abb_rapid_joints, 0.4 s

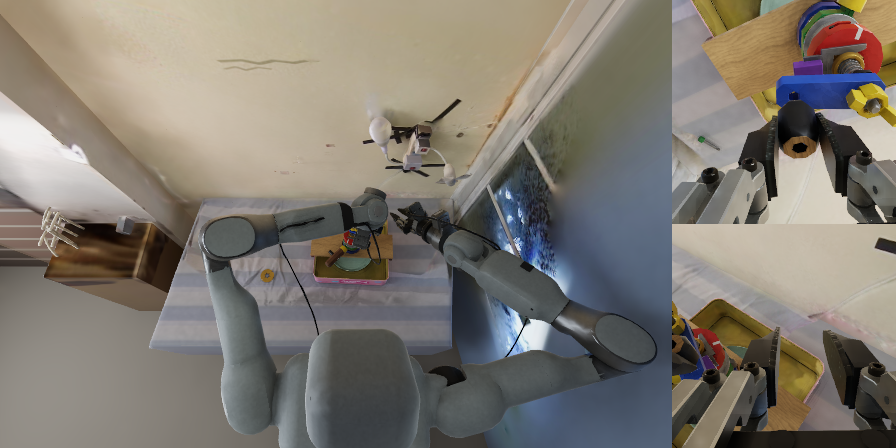R joints 69 20 -108 119 103 -21 11, 546 -161 315, 67 43 -61, 54 -84 0, 31. L joints -57 -79 84 -91 4 -32 59, 501 -70 271, 29 -9 -95, 36 93 2, 24. Camera 36 25 1293, 43 1 -90, 0 -100 -1
T_ROB_R: MoveAbsJ [68.8,19.7,-107.6,119.3,103.3,-21.1,10.6], vmax, fine, tool0;
T_ROB_R: g_MoveTo 31.1;
T_ROB_L: MoveAbsJ [-56.6,-79.3,84.2,-91.1,3.8,-31.7,59.0], vmax, fine, tool0;
T_ROB_L: g_MoveTo 23.7;

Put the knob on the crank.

T_ROB_R: MoveAbsJ [68.7,19.8,-107.7,119.2,103.3,-20.9,10.6], vmax, fine, tool0;
T_ROB_R: g_MoveTo 32.2;
T_ROB_L: MoveAbsJ [-55.6,-78.0,83.9,-91.6,7.8,-36.1,56.2], vmax, fine, tool0;
T_ROB_L: g_MoveTo 10.3;
